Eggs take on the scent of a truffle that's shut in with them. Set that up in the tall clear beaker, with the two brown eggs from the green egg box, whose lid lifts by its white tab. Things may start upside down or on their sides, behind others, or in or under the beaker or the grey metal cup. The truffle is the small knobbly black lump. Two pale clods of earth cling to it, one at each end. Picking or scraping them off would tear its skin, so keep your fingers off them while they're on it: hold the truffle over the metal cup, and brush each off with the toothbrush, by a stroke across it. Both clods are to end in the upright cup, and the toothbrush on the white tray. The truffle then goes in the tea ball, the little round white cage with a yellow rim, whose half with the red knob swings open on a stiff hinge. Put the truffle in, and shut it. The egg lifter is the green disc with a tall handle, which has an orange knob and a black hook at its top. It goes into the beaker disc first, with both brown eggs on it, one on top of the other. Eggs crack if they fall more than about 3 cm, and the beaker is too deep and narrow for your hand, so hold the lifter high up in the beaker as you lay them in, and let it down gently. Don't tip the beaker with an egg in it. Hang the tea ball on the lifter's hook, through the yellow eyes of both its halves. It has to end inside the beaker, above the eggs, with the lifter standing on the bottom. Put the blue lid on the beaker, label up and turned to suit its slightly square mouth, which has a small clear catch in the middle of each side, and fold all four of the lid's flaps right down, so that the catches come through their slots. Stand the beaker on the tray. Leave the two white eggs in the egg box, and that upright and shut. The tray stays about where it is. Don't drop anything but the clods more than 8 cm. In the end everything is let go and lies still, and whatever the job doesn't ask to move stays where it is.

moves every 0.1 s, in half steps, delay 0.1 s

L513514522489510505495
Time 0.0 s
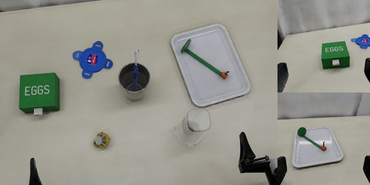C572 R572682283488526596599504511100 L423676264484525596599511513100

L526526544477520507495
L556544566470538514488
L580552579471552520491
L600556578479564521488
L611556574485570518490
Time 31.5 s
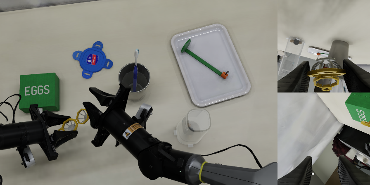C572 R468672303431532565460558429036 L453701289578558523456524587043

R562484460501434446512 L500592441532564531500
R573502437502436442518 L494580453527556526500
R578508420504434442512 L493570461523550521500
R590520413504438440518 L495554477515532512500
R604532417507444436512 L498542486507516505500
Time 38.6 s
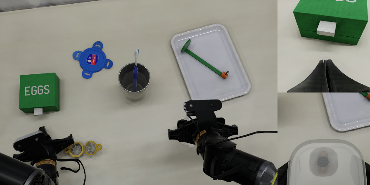C572 R535697293499586551600499505064 L427720292472558577594500534000

hold
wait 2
R500476500 L495504524
R500452500 L488506543
R498428500 L484508558500500500500
R500416500 L482512558
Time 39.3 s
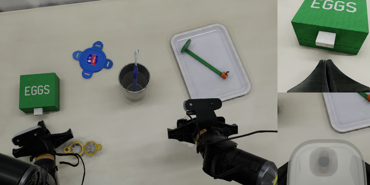C572 R534693293498586551600499505064 L426719299472555579594499534000

R497420495497506506500 L487490539498500500500
R495428491492510513500 L493466519500500500500
R489454488489518521500 L498438516506500503500
R484476486486522526500 L497420522510500503500
R482494487484528528500 L493412537512498504500
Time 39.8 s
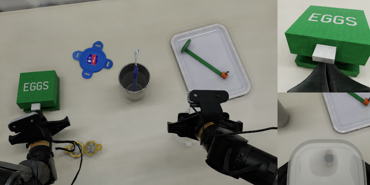C572 R532682292495588547600507498064 L425711306473552581595499532000

R479498489484530530500 L492412547512498504500
R475500491484532532500 L489420563512496504500
R471502492484530532500 L488428573512496504500
R467502493484530532500 L489442583512498504500
R467502493482530532500 L490452591514498504500
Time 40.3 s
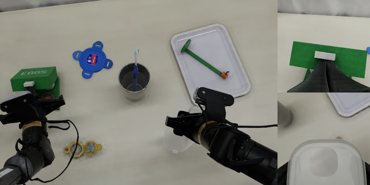C572 R529684289489592538595521478064 L424696318471544585594500533000

R465504493482530532500 L490470589514498502500
R465504493482530532500 L492488586512500504500
R465504493482530532500 L494496576508500503500
R467504493482532532500 L494496572506500503500
R467508491480532530500 L494498546
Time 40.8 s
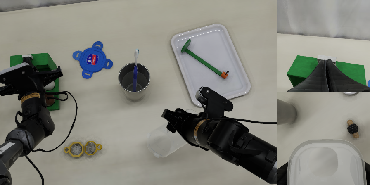C572 R524686287479593529583533455064 L422690336469534589594499534000

R469510490480532530500 L497504522
R469512490478530527500 L506502487
R471512490478530527500 L513498465
R471512492478532527500 L517492448
R469510492478532527500 L520488442
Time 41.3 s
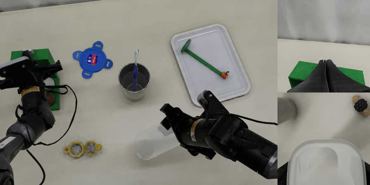C572 R518689285467592521564538433064 L422689336469533589594500533000

R469510492478534527500 L522496455494502485509
R471510492478534527500 L523508467488504470509
R473508494478534527500 L533522468476508450521
R473508494478534525500 L546534460468510437516
R472508496478534525500 L552536446459506430523
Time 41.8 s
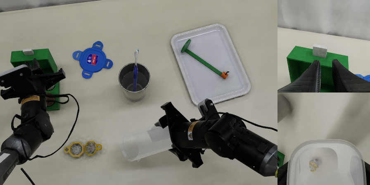C572 R513692282457589515541535416064 L428688329480546587593482531022

R474508497478534525500 L555534437455502429516
R476508497479536523500 L562524428451498431523
R476506497479536523500 L567514426449496432516
R478506497477538523500 L571504421446494436523
R480508497477538523500 L572500415442490436516
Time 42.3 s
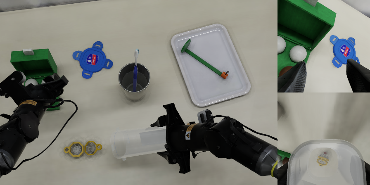C572 R509695281449585513519526405064 L438692318505572570580455541056

R482508498479536521500 L571498409439486443522
R484508498479536519500 L569496404437484447515
R490504501486526512500 L571494405434482449523
R494500501493516507500 L574494403432482450516
R496496501497508504500 L581494406432484450511
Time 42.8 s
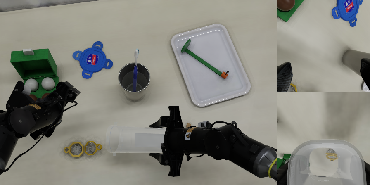C572 R506697280443581514496515401064 L452692301530588538555452568092

R496496501 L589496409432484448500
R498496502 L594500420435486445500
R498496502 L599506427435488441500
L599510443442484438500
L595516454446478434500
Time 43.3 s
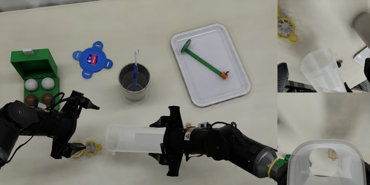C572 R506697280443581515494514401064 L467692288557582508531469590099

L572522471459474442500
L554522485471474450500
L531512492482482467500
L517502494489492480500
L509496491493498489500
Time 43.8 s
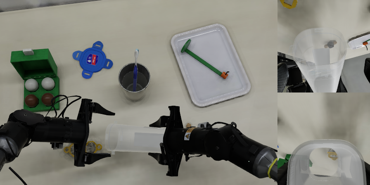C572 R506697280443581515494514401064 L478697284578562504509482598099

L508496489493500491500
L508494487493500493500
L508496487493500493500
L508496489495500493500
L505498493
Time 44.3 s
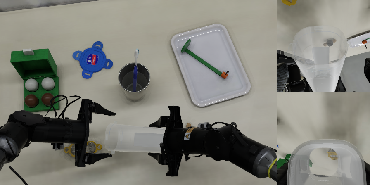C572 R506697280443580515493514401064 L479697284580560504508483598099

L503498496
hold
hold
hold
L514510498
L527520498
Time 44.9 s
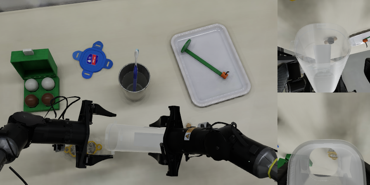C572 R506696280443580515493514401064 L480697283581559503507485599099

L524520499
L524522501
L522520501
L524520501
L518518500
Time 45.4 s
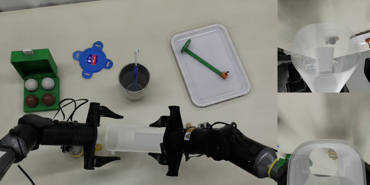C572 R506696280443580515493514401064 L485700282582558503507485599099

L516516502
L514516504
L516516504
L516516504
L512512504
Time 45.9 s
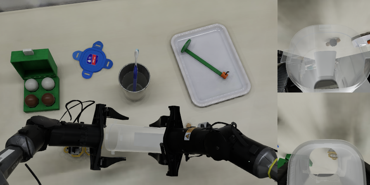C572 R506696280443580515493514401064 L488703282582558503507485599099

L506508503
L501506504
L501506504
L502506502
L500504502501502504494
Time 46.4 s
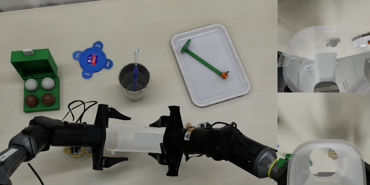C572 R506696280443580515493514401064 L489703282582558503507485599099

L498502502502502502494
L498500502500500502488
L498500502502502502488
L498500502502502502488
L498500502502502502488
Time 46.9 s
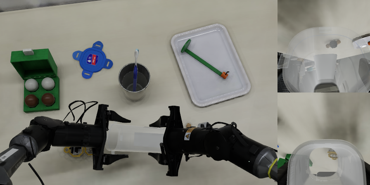C572 R506696280443580515493514401064 L489704282581558503507485599083

L498500502502502502488
L499498504502500500488
L500498502500500500488
L500498502500500500494
L500498502500500500494
